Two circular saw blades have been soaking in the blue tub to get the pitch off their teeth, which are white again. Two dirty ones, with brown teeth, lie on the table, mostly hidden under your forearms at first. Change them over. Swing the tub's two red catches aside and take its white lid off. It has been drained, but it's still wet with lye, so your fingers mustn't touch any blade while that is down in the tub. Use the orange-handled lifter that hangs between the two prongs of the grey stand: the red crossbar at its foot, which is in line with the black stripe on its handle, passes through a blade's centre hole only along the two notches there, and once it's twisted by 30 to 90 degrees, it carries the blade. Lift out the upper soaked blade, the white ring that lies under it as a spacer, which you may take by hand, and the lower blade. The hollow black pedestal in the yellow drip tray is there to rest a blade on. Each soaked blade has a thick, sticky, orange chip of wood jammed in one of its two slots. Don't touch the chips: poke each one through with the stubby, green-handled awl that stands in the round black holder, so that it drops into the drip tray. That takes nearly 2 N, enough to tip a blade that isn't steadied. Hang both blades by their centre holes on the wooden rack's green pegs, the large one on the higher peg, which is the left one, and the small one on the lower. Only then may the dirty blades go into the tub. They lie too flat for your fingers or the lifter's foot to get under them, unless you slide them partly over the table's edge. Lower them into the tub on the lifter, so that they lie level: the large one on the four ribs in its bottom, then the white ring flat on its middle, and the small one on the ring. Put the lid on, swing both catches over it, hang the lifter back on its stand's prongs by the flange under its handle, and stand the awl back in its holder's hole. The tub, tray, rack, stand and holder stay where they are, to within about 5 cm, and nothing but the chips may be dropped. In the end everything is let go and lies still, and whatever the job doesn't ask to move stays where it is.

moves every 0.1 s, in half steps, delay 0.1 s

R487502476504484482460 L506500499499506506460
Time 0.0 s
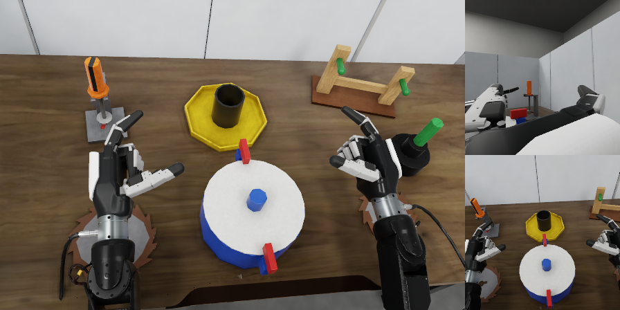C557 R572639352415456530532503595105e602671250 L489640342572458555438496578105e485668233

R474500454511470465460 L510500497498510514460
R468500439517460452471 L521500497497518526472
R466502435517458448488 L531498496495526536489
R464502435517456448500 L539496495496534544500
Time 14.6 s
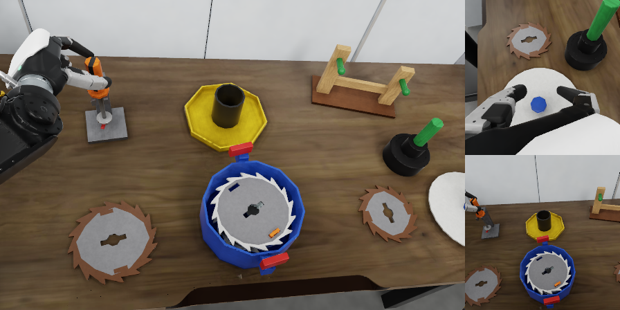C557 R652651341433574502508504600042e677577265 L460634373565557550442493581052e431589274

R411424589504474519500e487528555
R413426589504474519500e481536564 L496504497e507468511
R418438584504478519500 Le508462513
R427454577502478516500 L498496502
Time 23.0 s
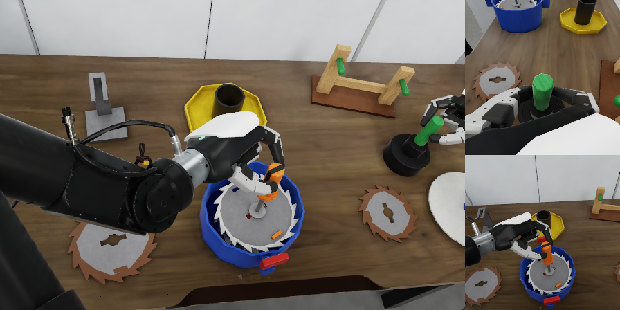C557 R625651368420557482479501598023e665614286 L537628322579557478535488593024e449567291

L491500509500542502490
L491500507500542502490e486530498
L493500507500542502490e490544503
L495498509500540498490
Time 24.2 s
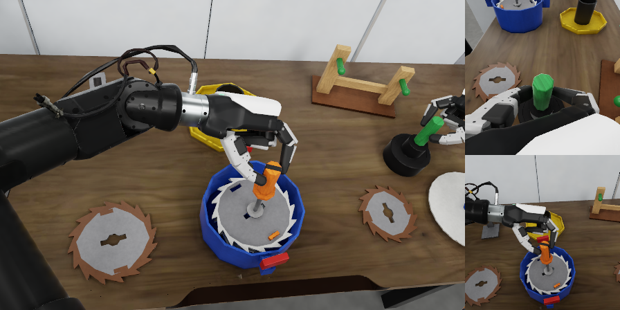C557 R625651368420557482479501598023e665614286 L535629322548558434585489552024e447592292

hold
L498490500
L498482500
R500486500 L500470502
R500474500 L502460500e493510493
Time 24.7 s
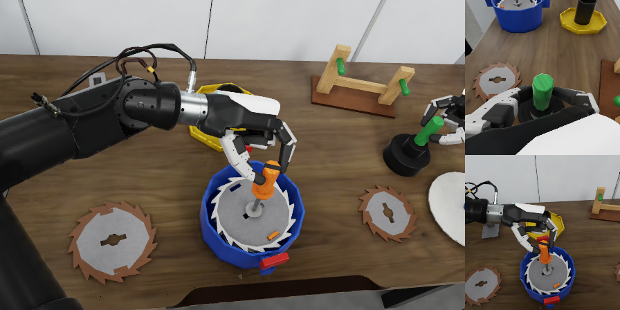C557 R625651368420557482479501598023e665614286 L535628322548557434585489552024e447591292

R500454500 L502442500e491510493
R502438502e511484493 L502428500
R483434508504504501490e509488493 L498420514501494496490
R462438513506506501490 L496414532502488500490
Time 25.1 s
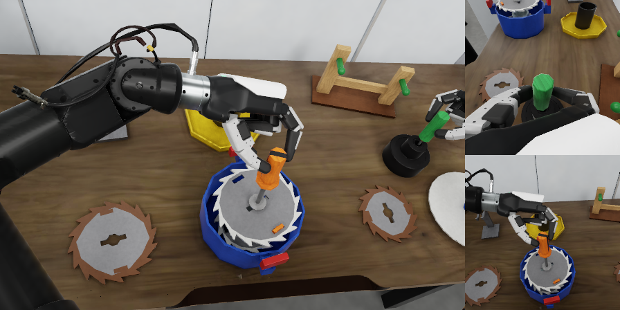C557 R624644367420557481479503598023e666611285 L535618323549557434584490553024e446590291

R421456518504508501490 L489428563504474501490e500482500
R390470525502514498490 L484446587504464501490e502496502
R363476528504514499490 L482470604500456498490
R349484524506512501490 L479490608500454500490
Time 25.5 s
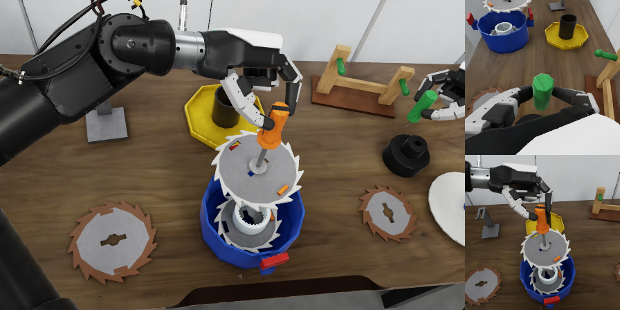C557 R611637373419558491491502600023e665610287 L533606335559558444573490567024e446586291

R349486526506514501490 L478496614500452500490
R351486528504514501490 L483494611500454500490
R357490529505514493490 L483494611502456500490
R357484541507520491490 L485492611502456500490
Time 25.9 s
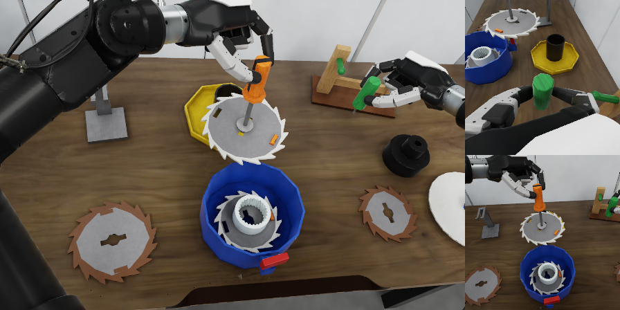C557 R586636376416555498499501600023e659607298 L528606354573558463551491585024e448586293

R349482542508520489490e366392613 L485496611502454500490
R336480532508512489490e349418601 L485502609502456500490
R361476530509508491490 L490522591502464500490
R383476529509510495490 L491542580500468500490
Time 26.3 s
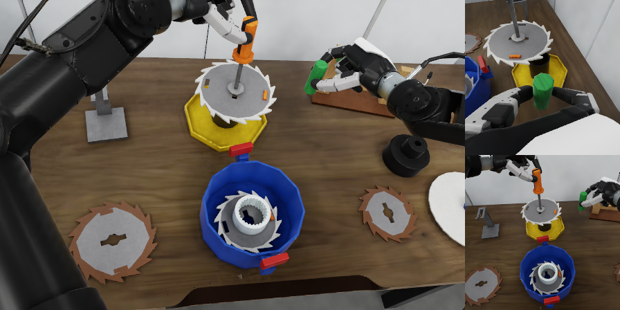C557 R557635384420558513516500599023e635589318 L524607378581558489520490598024e454586298

R422486522506510499490 L498556548500480500490
R449492517505506497490 L501562524500490500490
R478496511e464480509 L499544508e508512503
R495498507e483484504 L499518504e502498502
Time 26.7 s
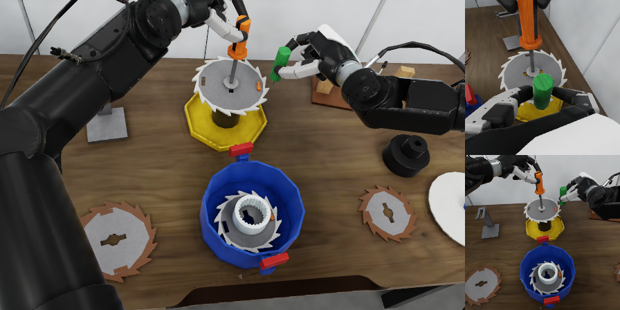C557 R543633387421558517520498598023e619587324 L523615387581558499508490599024e459591301

R501494508
R503494506 L501486504
R503496505 L502488502
R503496505 L502490502
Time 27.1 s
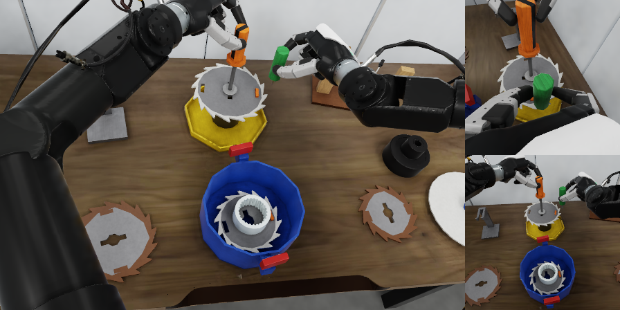C557 R542633387422560518520497598023e617585325 L523619386581558499508491599024e460592301

R502498502 L502492502
L502494500
hold
hold
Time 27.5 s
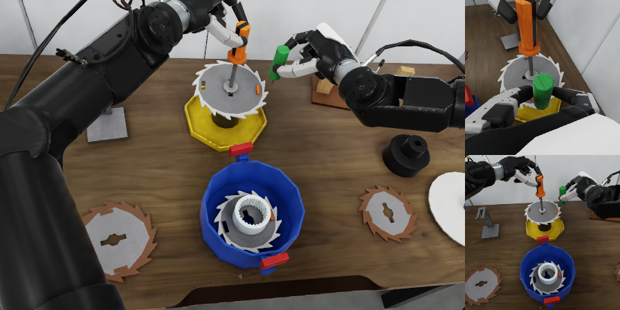C557 R542633388422559518521497598024e617585325 L523618387581558500508490599024e460591301

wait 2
R484502500 L502506498
R470504498 L504514499
R464508497500500502490 L505522497
R465512493e459484507 L505526497
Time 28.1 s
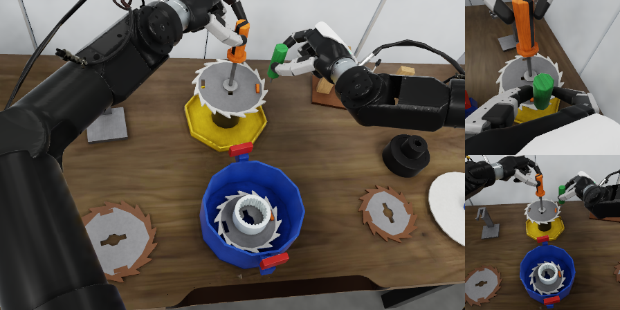C557 R540633388422559520522496597024e615585325 L523618387581558501507489599024e460591301

R478524497e465484505 L503528496
R490530501 L503528496
R496520501 L502526498e502500500
R500512500 L500524498e502496500
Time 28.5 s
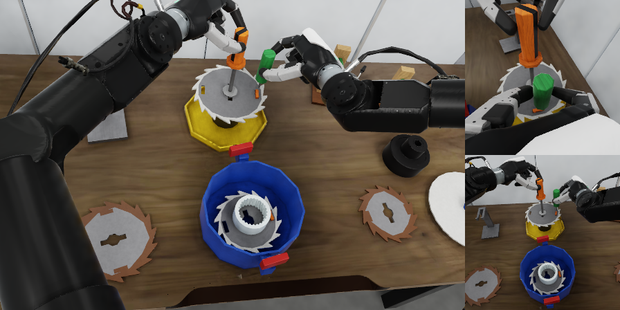C557 R536637388421558519522497598024e610584326 L523622387582558500507490599024e460593301

R500504498e488482500 L500516500
Re488482500 L500508500
L500506500
R496496499 L500504500
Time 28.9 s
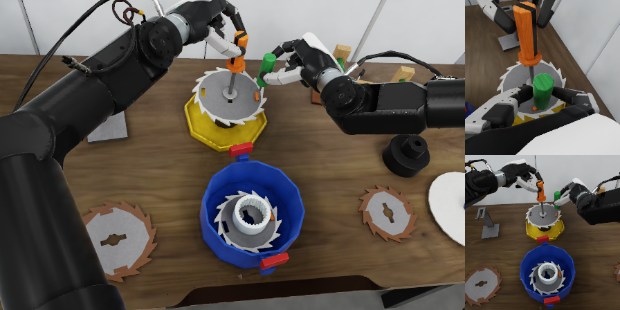C557 R537639388421559520523498597024e608583326 L524623387582558500507489599024e460593301

L500504500500486500490
L500504502500472500490
L505506495500462500490
Re480472499 L505506493498458500490e507452507
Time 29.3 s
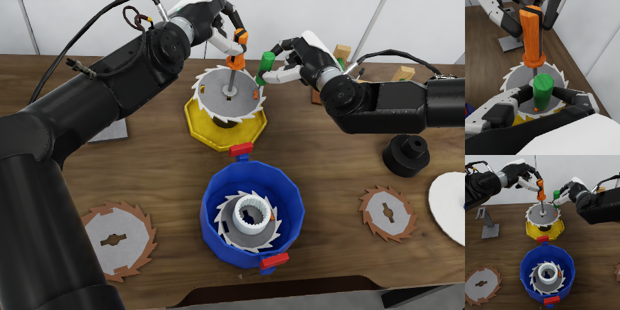C557 R536638388421558520522497597024e608582326 L523623388581557513493488599024e460592301

Re476468499 L505506493498458502490
L505502495501462510490
R498496502 L507502495503462510490
L510502497501460508490
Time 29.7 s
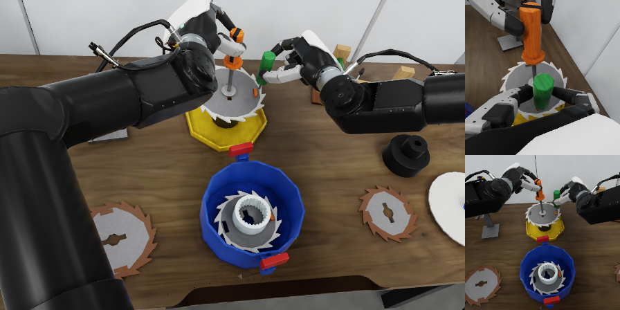C557 R537638388421559520522497597024e605579326 L521623389574555538460491591024e464583303

L514500498501460506490e569468526
Re484480498 L516498498501462506490
Re482478498 L514496500501464506490
L512494502501466504490
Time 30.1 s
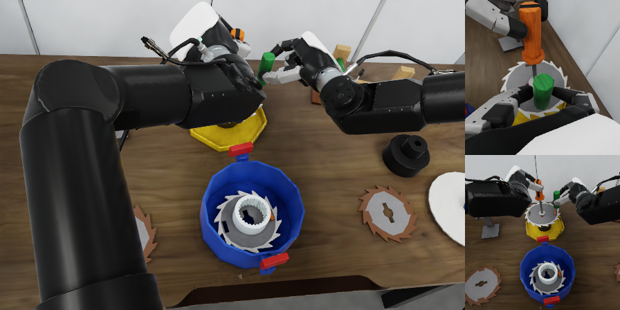C557 R536638388421558519522497597024e604578326 L521623389559556559434491574024e477576307

L512488502503484510490
L514488502504500513490
L508498501501504504490e520488499
L502502500e510492499
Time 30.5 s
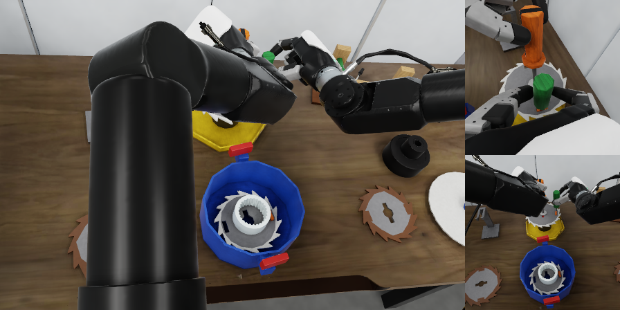C557 R536638388421559520522497598024e603577326 L523623388550557565426489567024e493565308

hold
hold
hold
hold
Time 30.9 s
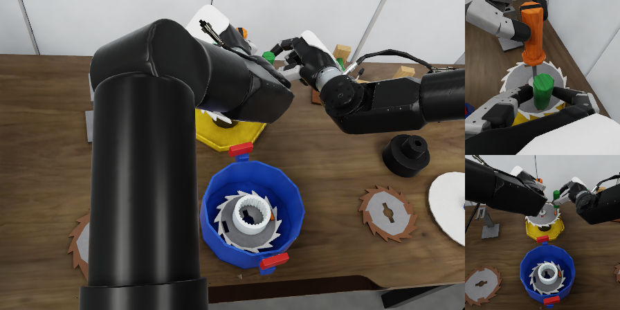C557 R536638388421559520522497598024e603576326 L522623389550557565426489566024e493564308

hold
hold
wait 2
R494506503
R489512507
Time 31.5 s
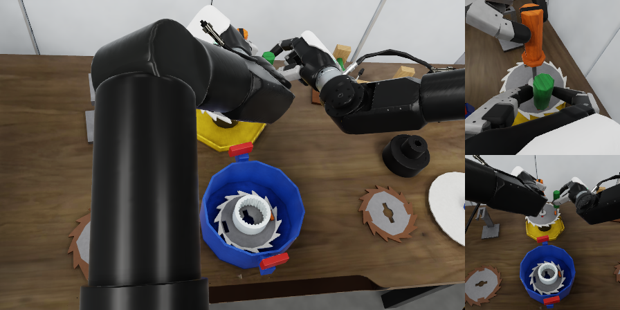C557 R536638388421558520522497598024e603576326 L523623388550557565426489567024e493564308

R492512503
R496508499
R500504500
hold
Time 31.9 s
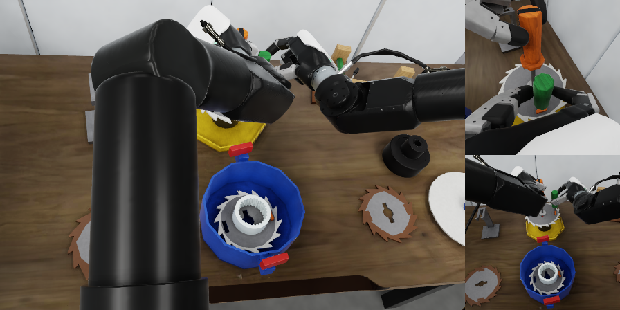C557 R535639389421558520522496598024e601577326 L523623388550557565426489567024e493564308

hold
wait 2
R502506500
R502508498
R502512498
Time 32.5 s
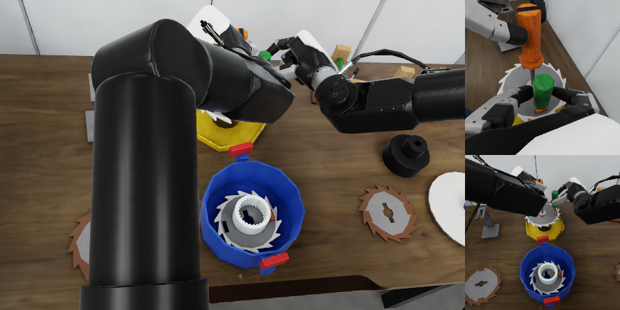C557 R535639389421558520522496597024e601578326 L523623388550557565426489567024e493564308

R502514500
R500516500
R500516500
R500514500
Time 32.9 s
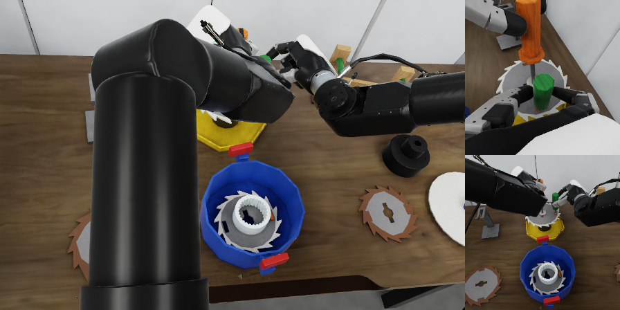C557 R535641389421558520522497597024e601579326 L523623388550557565426489567024e493564308

R500516500
R502510500
R502506500
R502504500
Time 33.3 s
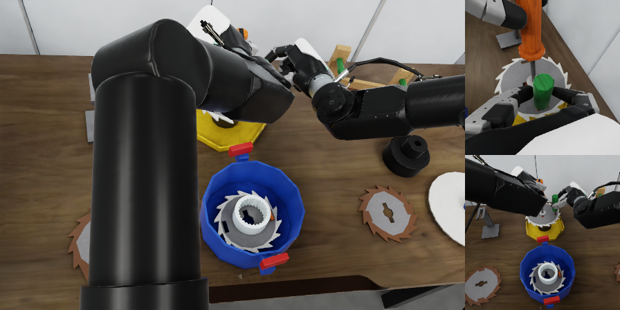C557 R535643389421558519522497598024e601581327 L523623388550557565426489567024e493564308

hold
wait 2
R502506500
R502510500
R502514498
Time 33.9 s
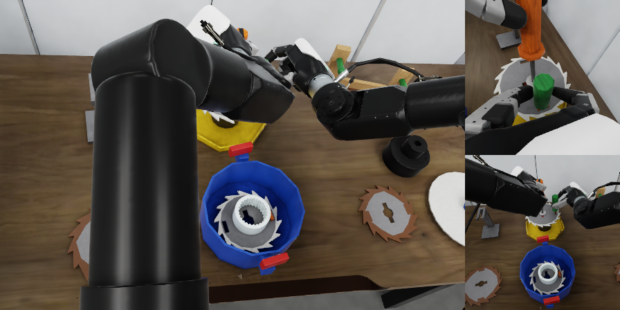C557 R535644389421558520522497598023e601581327 L523623388550557565426489567024e493564308

R500516498
R500508500
hold
R499494504
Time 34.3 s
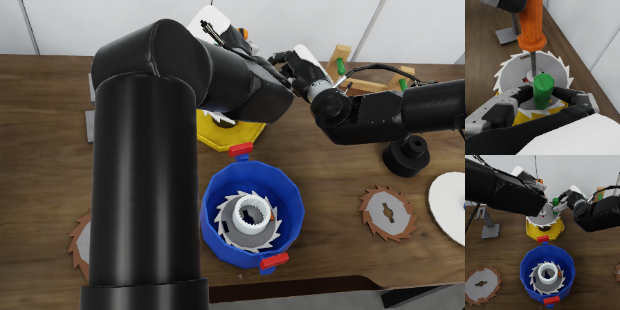C557 R535647388421559519522498598023e601583327 L523623388550557565426489567024e493563308

R497492504
R498494502
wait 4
R500480500
R500462500
